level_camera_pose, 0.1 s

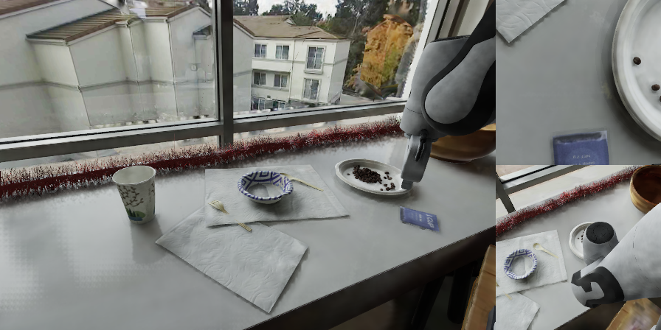R 379 285 523, 6 100 6, 52 -8 85, 78. Camera 405, 1 46 89, 100 -2 0
R595571381506600506552492585078

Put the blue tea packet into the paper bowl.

R602571376501600502549498587078
